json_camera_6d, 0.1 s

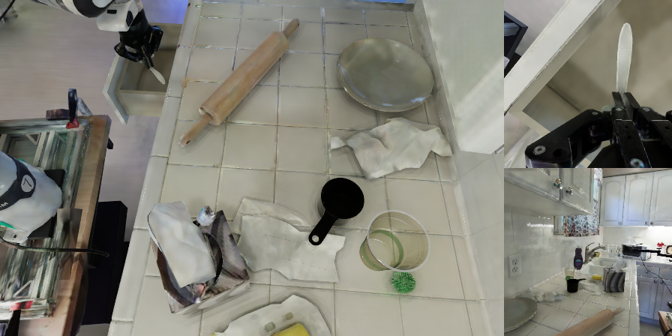R -285 -289 885, 2 46 89, 78 -56 28, 8. Camera 595, 0 -45 -89
{"arm": {"position": [-0.285, -0.289, 0.885], "rotation": [-0.622, -0.689, 0.372, 0.783, -0.557, 0.277], "gripper": 0.008}}

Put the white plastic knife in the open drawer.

{"arm": {"position": [-0.281, -0.275, 0.922], "rotation": [-0.613, -0.705, 0.357, 0.790, -0.551, 0.269], "gripper": 0.000}}
